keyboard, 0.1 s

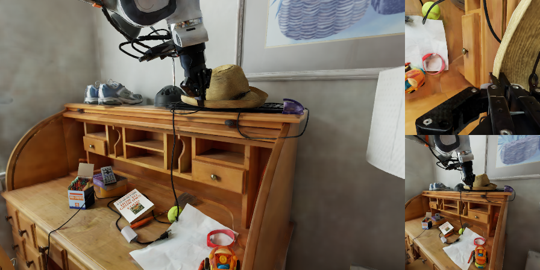R -2 16 608, 19 91 38, 52 -42 74, 7. Camera 470, 0 19 98, 100 -1 0

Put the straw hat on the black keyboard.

> x7
